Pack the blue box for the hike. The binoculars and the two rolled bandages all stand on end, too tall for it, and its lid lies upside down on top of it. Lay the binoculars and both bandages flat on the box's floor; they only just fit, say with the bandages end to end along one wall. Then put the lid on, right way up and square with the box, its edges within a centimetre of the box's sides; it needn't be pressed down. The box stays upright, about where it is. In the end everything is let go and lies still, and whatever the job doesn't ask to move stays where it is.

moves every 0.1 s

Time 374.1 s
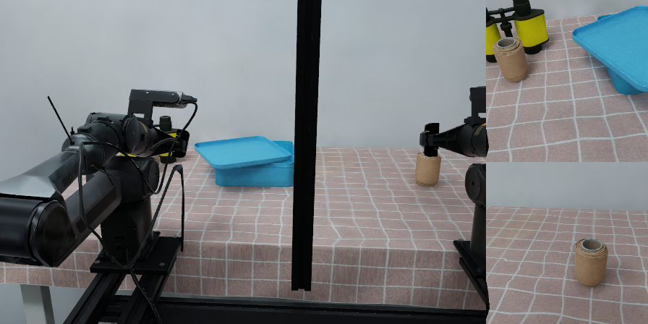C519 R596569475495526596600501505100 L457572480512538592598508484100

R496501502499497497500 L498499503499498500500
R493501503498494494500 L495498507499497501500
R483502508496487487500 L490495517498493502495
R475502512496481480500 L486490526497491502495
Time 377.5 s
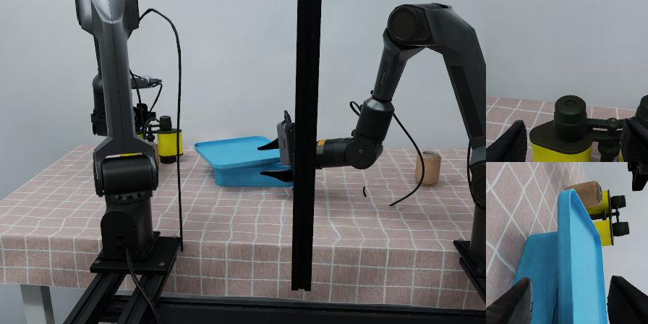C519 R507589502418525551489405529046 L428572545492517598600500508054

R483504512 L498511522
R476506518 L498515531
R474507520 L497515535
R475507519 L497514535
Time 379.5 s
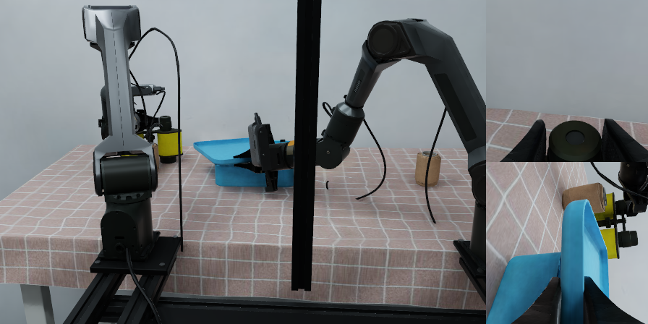C519 R493592510418526551489405529010 L426579562491517598600500509031

R505487500503500501491
R513474498505501502491 L500493500
R522461497508502502491 L500486500501500500490
R539455505509507501491 L508474502498501499490
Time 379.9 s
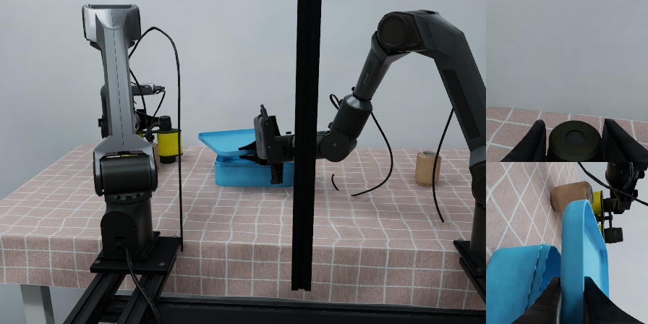C519 R498585510419523553489404526010 L426579562491519598600501509031

R553453513508510499491 L516462504496502498490
R564457521506514498491 L538458507489504495490
R570462524504517496492 L556459510484505493490
R571468522503518496492 L569468504478505493490
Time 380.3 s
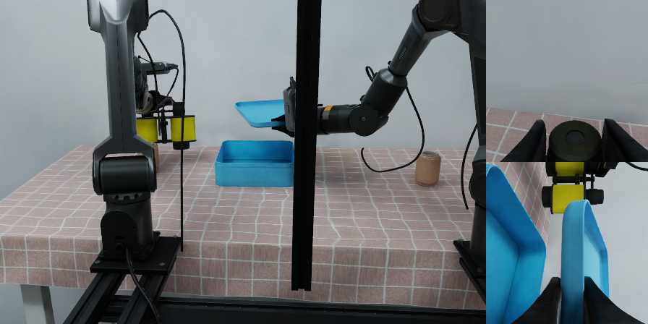C519 R518571517429521567491403521010 L439570564496535593600499505031

R572471521502518496491 L573476497474504493490
R573472520501519496491 L573482488472504494490
R574472519501520497492 L573485482471504496490
R574472516502520497492 L572488475470504499490
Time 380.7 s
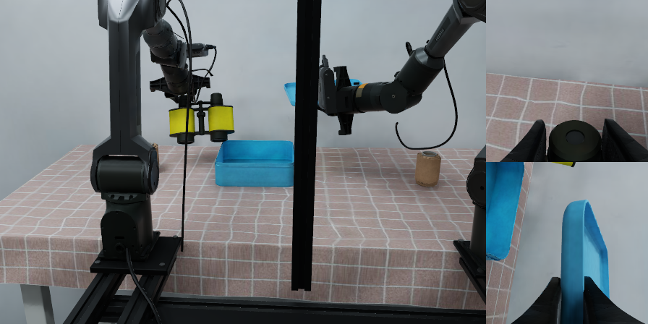C519 R538562524444523579491403522010 L460567562502562579600495501031

R575472515502521497492 L571490470471505501490
R576472512502521498492 L568496467471505504490
R577472510502521498491 L565504465471505505490
R576472506502522499492 L553513468474503504490
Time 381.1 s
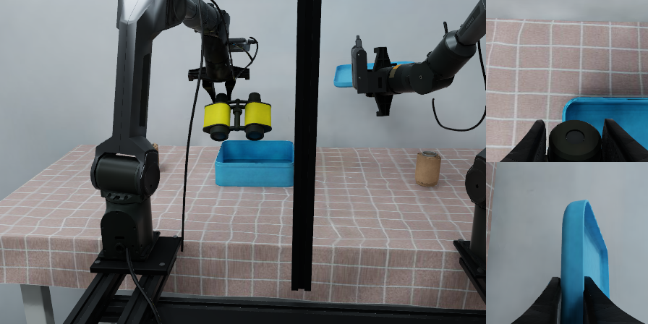C519 R564553529465522591494403521010 L485565553504585553600498495031

R575472503502522499491 L542520472478502503490
R575470500502522499492 L524519483486501502490
R576467498503522499491 L512516492492500501490
R575465495504522500492 L504506499
